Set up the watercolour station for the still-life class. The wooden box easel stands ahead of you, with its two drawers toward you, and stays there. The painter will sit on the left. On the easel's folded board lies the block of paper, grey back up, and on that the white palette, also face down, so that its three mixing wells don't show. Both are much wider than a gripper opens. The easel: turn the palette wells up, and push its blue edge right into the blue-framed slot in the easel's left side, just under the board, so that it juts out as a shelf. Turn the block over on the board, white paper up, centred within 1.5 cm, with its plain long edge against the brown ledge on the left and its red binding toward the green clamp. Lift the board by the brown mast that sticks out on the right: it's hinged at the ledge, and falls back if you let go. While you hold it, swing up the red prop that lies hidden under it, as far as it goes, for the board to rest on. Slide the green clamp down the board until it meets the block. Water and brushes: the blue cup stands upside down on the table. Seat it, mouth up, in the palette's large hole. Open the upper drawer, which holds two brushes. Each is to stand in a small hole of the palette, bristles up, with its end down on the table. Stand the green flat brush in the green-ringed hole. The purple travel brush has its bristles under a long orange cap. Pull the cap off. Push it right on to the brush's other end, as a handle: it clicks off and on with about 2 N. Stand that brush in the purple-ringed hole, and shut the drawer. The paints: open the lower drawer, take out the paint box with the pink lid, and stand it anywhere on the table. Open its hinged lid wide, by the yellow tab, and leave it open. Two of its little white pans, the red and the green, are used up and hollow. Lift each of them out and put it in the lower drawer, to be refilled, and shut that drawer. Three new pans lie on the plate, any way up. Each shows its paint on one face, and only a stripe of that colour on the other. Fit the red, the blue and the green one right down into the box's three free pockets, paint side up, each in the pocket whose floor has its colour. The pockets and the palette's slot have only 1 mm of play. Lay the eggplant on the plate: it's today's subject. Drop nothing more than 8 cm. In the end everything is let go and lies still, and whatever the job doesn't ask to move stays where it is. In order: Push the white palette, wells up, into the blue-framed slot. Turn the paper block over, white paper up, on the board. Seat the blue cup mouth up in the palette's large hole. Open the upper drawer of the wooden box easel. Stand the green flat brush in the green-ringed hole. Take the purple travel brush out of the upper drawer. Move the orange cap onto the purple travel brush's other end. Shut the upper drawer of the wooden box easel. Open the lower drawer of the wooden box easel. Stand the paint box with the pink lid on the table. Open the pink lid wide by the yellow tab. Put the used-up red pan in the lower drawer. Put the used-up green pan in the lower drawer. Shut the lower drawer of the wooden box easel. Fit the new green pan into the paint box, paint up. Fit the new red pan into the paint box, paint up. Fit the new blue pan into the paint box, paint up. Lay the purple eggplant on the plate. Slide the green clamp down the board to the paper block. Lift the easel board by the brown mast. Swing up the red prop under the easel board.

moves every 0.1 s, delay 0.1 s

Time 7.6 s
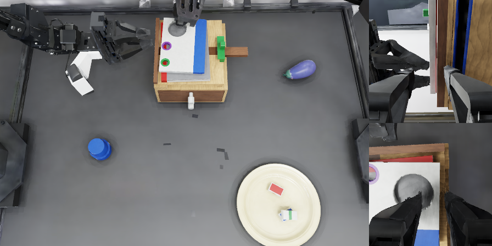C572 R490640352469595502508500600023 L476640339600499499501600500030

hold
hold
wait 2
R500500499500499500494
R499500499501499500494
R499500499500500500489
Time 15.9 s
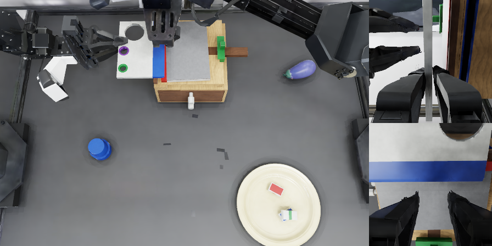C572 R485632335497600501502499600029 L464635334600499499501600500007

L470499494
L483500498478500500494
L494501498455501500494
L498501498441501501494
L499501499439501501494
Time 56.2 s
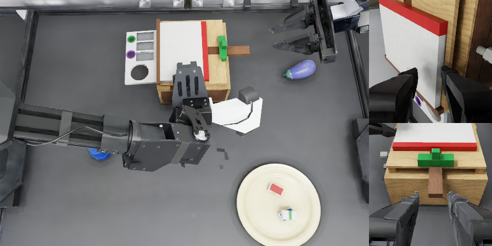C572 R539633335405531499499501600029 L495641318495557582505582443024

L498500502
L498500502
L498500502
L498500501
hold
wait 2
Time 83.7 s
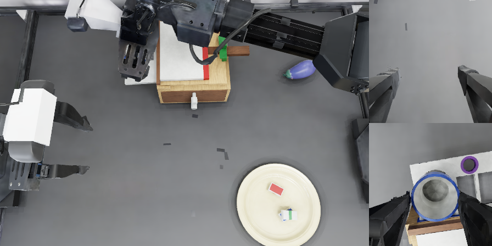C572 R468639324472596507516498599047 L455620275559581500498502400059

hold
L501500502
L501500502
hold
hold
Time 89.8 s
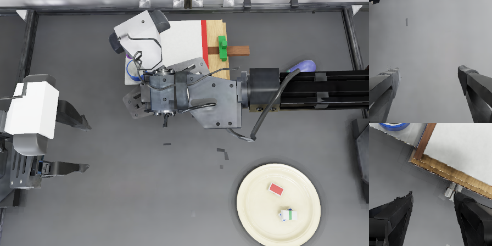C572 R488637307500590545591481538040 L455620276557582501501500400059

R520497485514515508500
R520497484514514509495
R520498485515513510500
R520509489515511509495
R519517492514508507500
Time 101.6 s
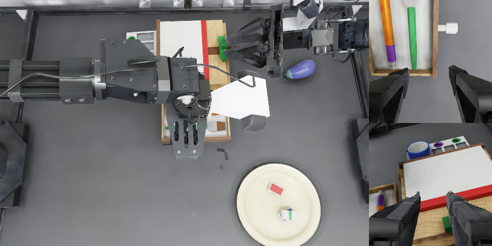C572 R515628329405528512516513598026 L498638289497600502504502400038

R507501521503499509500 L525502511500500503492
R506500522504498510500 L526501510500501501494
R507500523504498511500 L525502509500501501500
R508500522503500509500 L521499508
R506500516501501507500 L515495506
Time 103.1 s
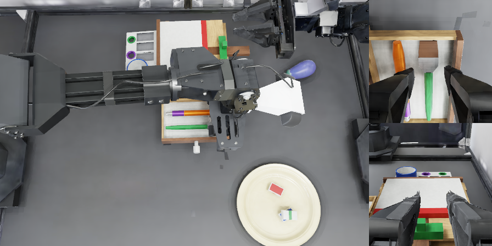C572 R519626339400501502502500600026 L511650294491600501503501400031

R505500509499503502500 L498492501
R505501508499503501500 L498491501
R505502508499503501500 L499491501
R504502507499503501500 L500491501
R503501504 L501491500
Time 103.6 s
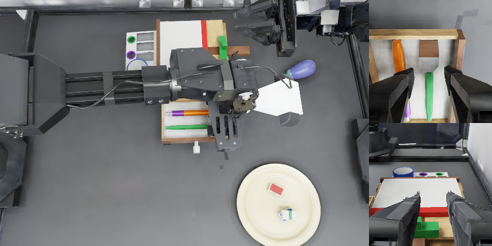C572 R519626341400500504504500600026 L510650294491600501503501400031

R502501501 L501493500
R501501500 L500497500
L500498500
hold
hold
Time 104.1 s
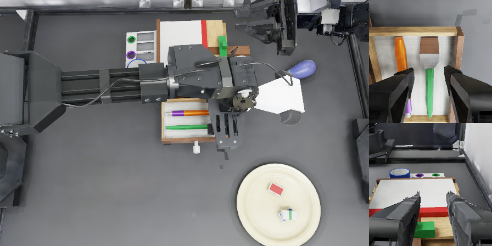C572 R520626341400499505505501600026 L510648295492600501503501400031

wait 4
L498507499500500501500
L497513499499501502500
L496515499
L497516499
L498513499
L499512498
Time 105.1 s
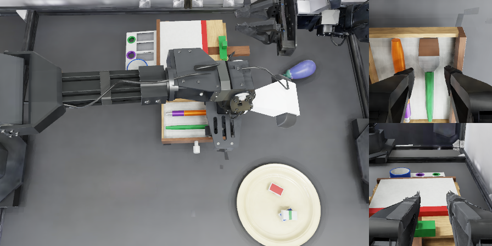C572 R520626341400499505505501600026 L509652294491600501502501400031

L498512499
L499513499
L502509499
L504506500500500499500
L504506500
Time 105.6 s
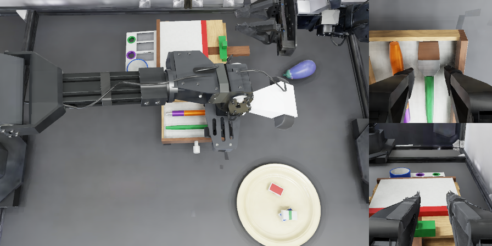C572 R520626341400499505505501600026 L509653294492600501502501400031

L504506500
L502506499
L501506500
L501506500
L501506500
L501506499
L501504499
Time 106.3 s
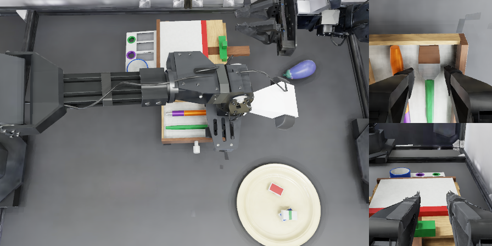C572 R520626341400499505505501600026 L510654294492600501502501400031

hold
hold
L501500500500500500492
L500500500500500500492
L500500500500500500484
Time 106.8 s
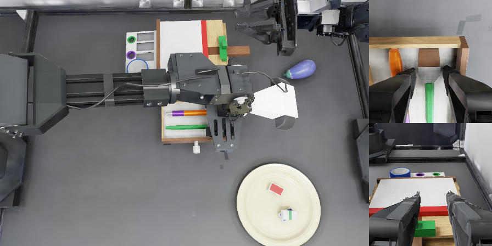C572 R520626341400499505505501600026 L510655294492600501502501400025

L500500500500500500486
L500500500500500500487
L500500500500500500492
L500500500500500500492
L500500500500500500492
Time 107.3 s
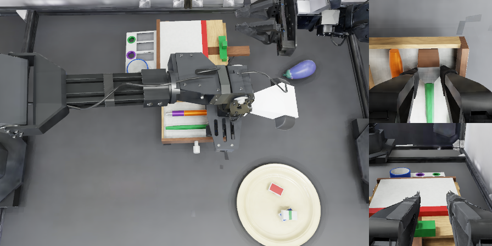C572 R520626341400499505505501600026 L510655294492600501502501400021

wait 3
L504483501500500497490
L508467501501500495490
L501455502502499496490
L491449504504498497490
L486451509508496491490
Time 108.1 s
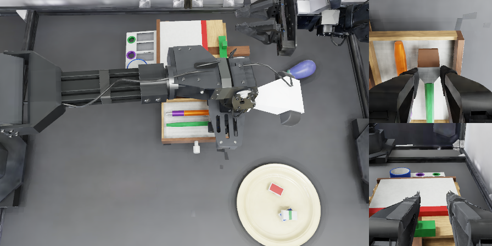C572 R520626341400499505505501600026 L510645295494600502503502400021

L484458514512494486490
L483465516514494483490
L483469516514495482490
L482473516513497481490
L482475517513498480490
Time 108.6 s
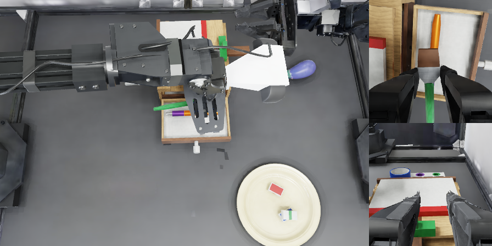C572 R520626341400499505505501600026 L503631303517596521514519403021

L482477516512499480490
L482480517511499480490
L481482519510500480490
L480484521509500479490
L479485522508500479490
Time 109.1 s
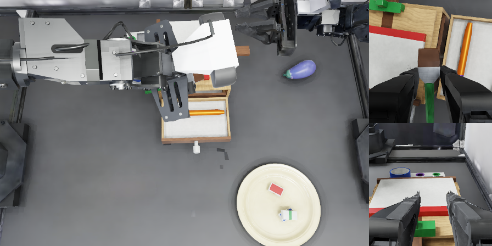C572 R520626341400499505505501600026 L496621310545582535522528407021

L479487521508501479490
L479489521507502479490
L478490521505503479490
L477492522504504480490
L476492523503504479490
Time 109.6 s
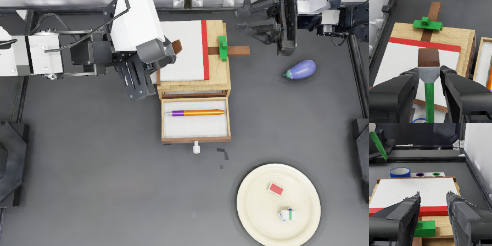C572 R520626341400499505505501600026 L487613320570558541530528409021

L475494523503503479490
L474496524502503479490
L475507525500502481490
L476514527499502482490
L483517518498501490490
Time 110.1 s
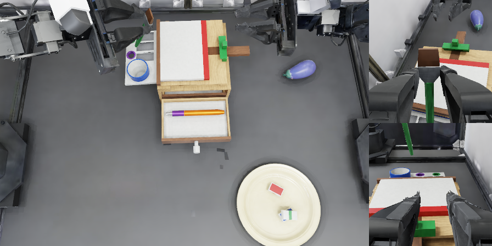C572 R520626341400499505505501600026 L477610332586531540535522409021

L482514518496503489490
L479512518494505486490
L480511518494504488490
L481514517492505490490
L485517512491507491490
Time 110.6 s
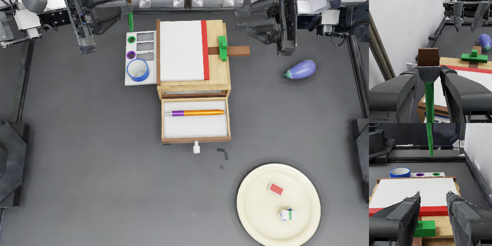C572 R520626341400499505505501600026 L469610341593515535533512406021

L484517513491506491490
L488514510492504494490
L494517503494503497490
L498519500495502499490
L498519499496501499490
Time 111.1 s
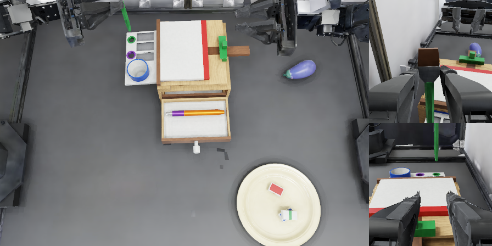C572 R520626341400499505505501600026 L465614345595508529529502404021

L498518499497500500490
L497518499497500500490
L497518499496500500490
L497516499496500500490
L498511499498500500490
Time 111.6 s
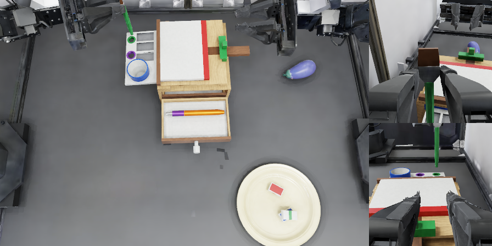C572 R520626341400499505505501600026 L465618345596507528528501404021

L498508500501500499490
L499507500
L499508499
L499508499
L499508499497499501490
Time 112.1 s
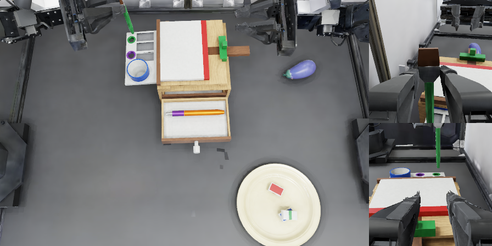C572 R520626341400499505505501600026 L465618346596505527527503404021

L499509499497500501490
L499508498
L499507498
L499505498
L499503499
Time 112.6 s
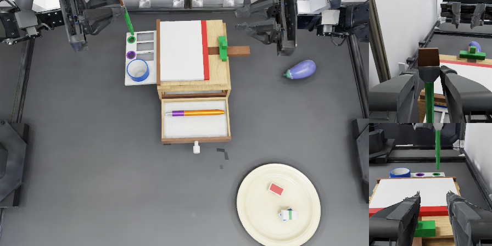C572 R520626341400499505505501600026 L465619345596506528527502404021

hold
hold
hold
hold
L499503500500499501490
L498505500501498501490
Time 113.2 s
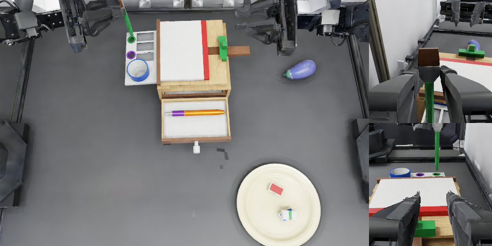C572 R520626341400499505505501600026 L464620345596506528528501404021

L498504500
L499502500
hold
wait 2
L501503500500500501490
L501506500499500501490
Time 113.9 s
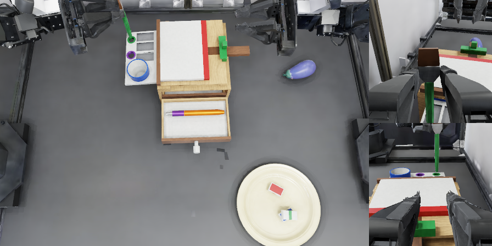C572 R520626341400499505505501600026 L464621345595507529529501404021

L501509500498500502490
L501507500
L501507500
L502506499499501501490
L501504499
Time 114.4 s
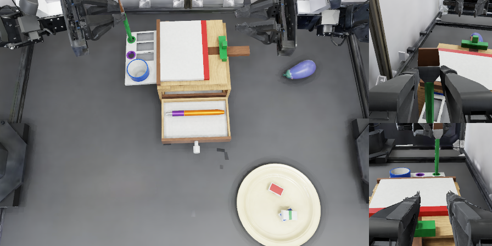C572 R520626341400499505505501600026 L464624346595509529529500404021

hold
hold
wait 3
L500510499499500500490
L499520498498500500490
L499523497
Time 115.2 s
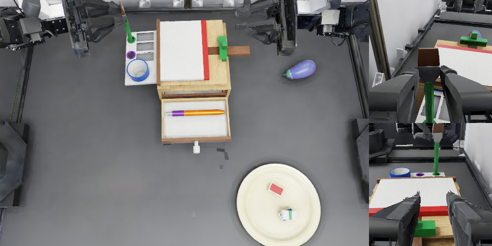C572 R520626341400499505505501600026 L464627345595510528528499404021

L499522498
L500521499500500500490
L500522499
L501514499
L501512500501500499490
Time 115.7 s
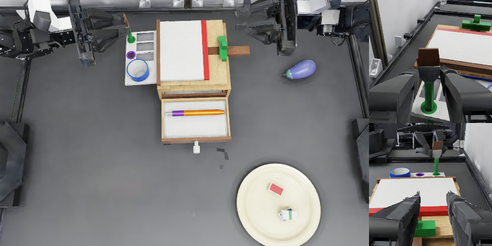C572 R520626341400499505505501600026 L464635345595510528529498404021

L501512501
L502511501
L502508502
L502506502
L502506502
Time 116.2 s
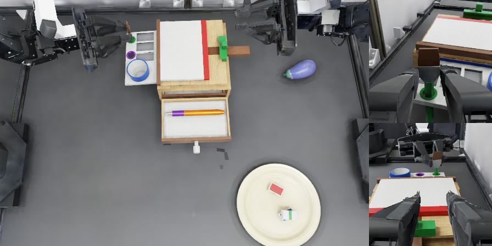C572 R520626341400499505505501600026 L464641345595510528529498404021

L502505501
L501503501503500499490
L500502500503500499490
hold
hold
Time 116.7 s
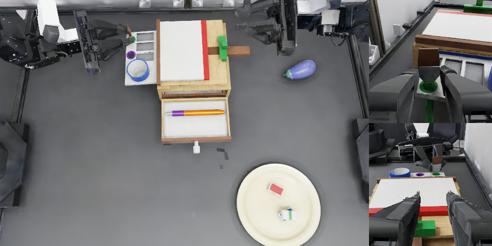C572 R520626341400499505505501600026 L464644345596509528528499404021

hold
hold
L501499500501500500515
L501499501501500500515
L501499500501500500511
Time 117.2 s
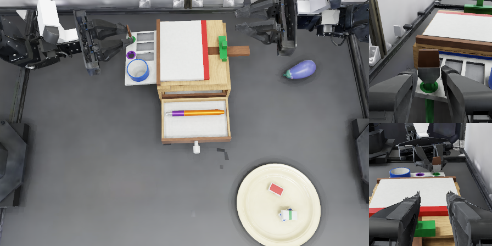C572 R520626341400499505505501600026 L464643345595508529529500404034

hold
hold
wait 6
L487495494
L474490489
L474490490
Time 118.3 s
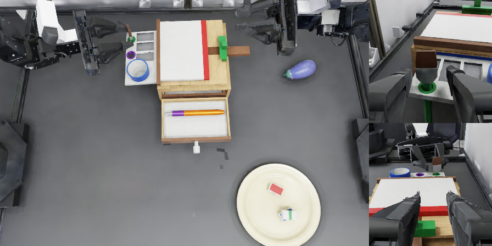C572 R520626341400499505505501600026 L462642343596508527527501404035

L478484489502497505500
L484478484505497510500
L496480482509497515500
L508489483510497518500
L517498481509497521500
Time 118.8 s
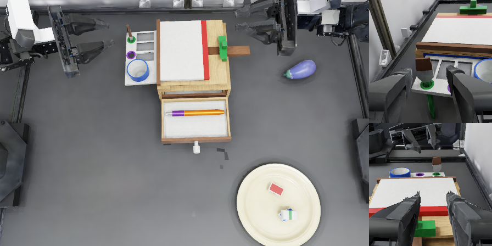C572 R520626341400499505505501600026 L457633339592518533531516406035

L520502482508497522500
L520505480505497523495
L521504479503498523495
L522501478500498523495
L523500479498498523500
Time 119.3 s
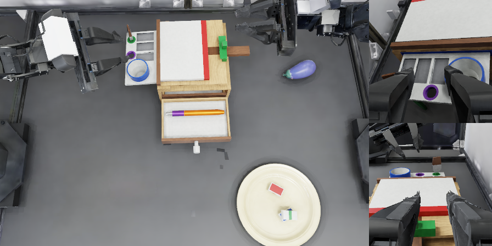C572 R520626341400499505505501600026 L466634329581546537523535409030

L524501480496498523500
L525501481495497523500
L525502482495496523500
L525503483497495524500
L522503483496495523500
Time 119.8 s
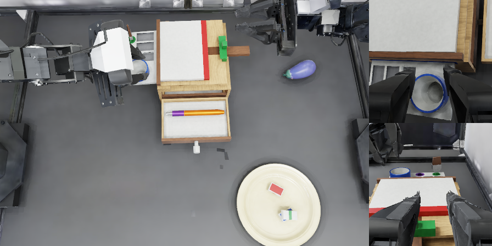C572 R520626341400499505505501600026 L476635320561571536513536407029

L520504482494495523500
L518504483491495522495
L518504483490496521495
L517504484489496520500
L516504483488496520500
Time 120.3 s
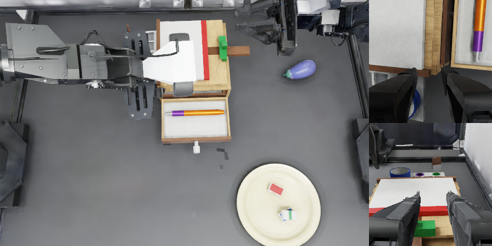C572 R520626341400499505505501600026 L485637311528592528507527404024

L516504484487497520500
L516504484486498519500
L515507485485499518500
L513508485485500516500
L509505491490500511500
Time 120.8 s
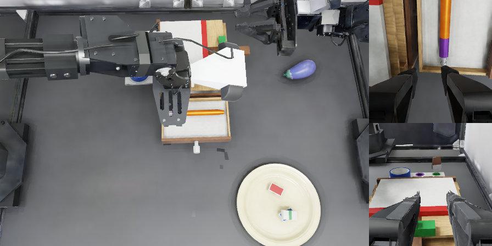C572 R520626341400499505505501600026 L491641304499600507502507400024

L504506496495499506500
L501506500498499502500
L500507501
L500506502499499501500
L497507501
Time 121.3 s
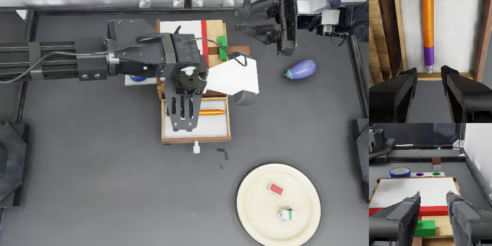C572 R520626341400499505505501600026 L492645302494600502502502400024

L496508502
L496508502499499501500
L497508502
L497505503
L497502503
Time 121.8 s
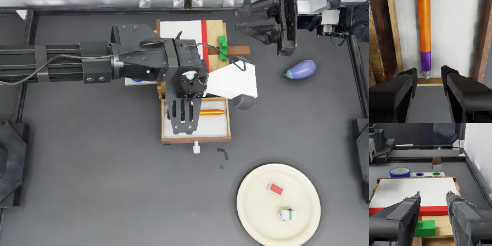C572 R520626341400500505505501600026 L492648301494600501502501400024

L497500504
L497500504
L497500504
L497500504
L498500503
L498499502
hold
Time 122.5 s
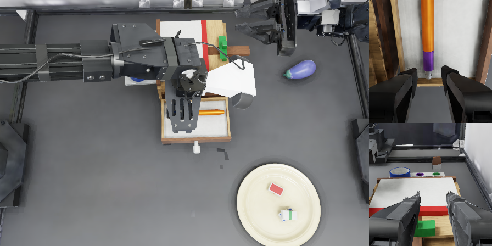C572 R520626341400500505505501600026 L491648302493600501503501400024

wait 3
L501503500
L502507501499500500500
L501506501
L501506500
L499509499
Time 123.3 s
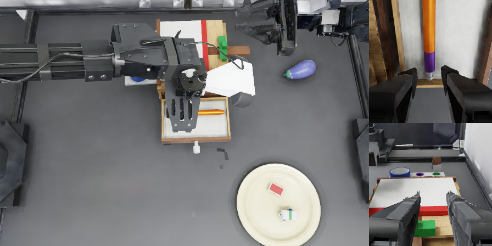C572 R520626341400500505505501600026 L491649302493600500503500400024

L497513498499500502500
L497514498
L497513499
L497512499500500502500
L497511499
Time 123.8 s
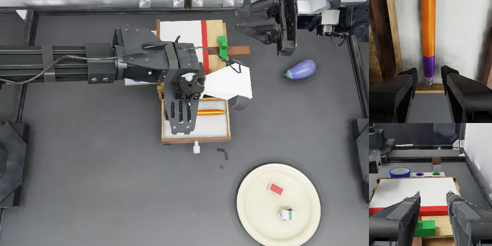C572 R520626341400500505505501600026 L490653302491600500503500400024

L501508500500500500500
L505505500500500498500
L505503500
L503502500
L502502500
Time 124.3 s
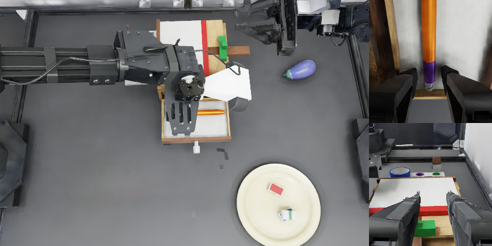C572 R520626341400500505505501600026 L491654302492600500503500400024

L502502500
L502502500
L502502500
L502501500
hold
hold
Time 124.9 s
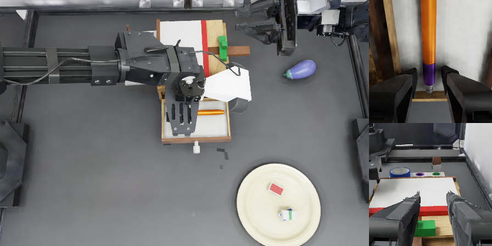C572 R520626341400500505505501600026 L491655302492600499503500400024

hold
hold
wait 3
L500500500500500500492
L499501500500500500492
L500500500500500500487
